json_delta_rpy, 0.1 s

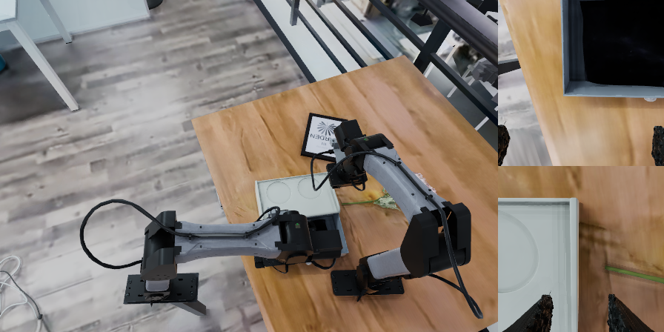R 272 -238 130, 16 2 -99, 11 -99 0, 38. L 58 -41 161, 20 4 -98, 9 -100 -2, 94. Camera -143 29 952, 51 0 -86, -2 -100 -2

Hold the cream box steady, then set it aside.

{"right": {"grip": 0.40}, "left": {"position": {"x": -6.6, "y": -10.9, "z": -5.7}, "rotation": {"roll": 0.0, "pitch": -0.7, "yaw": -0.1}}}
